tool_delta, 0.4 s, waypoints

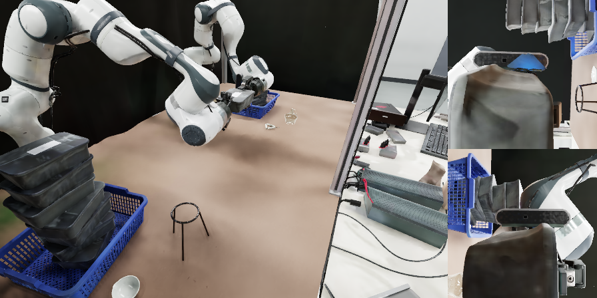R 28 333 912, 32 8 94, 3 -100 7, 48. L 70 331 997, -48 0 -88, -1 100 1, 71. Camera 630, 0 51 86, 100 0 0

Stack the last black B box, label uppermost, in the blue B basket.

R500500499500500500460 L499501501500500500437
